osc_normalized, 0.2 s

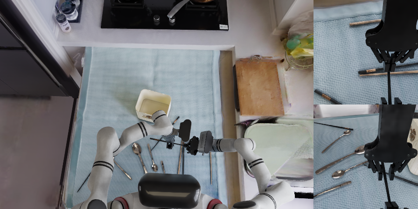R 306 -94 89, 12 68 -72, 99 -17 0, 4. L 319 -28 95, -4 -17 -98, -98 17 1, 17. Camera 37 22 1385, 35 2 -94, 3 -100 -1

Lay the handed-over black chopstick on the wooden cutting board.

[-0.008, -0.051, 0.008, 0.000, 0.000, 0.000, 1.00, 0.039, 0.035, 0.055, 0.007, 0.001, 0.139, 0.45]
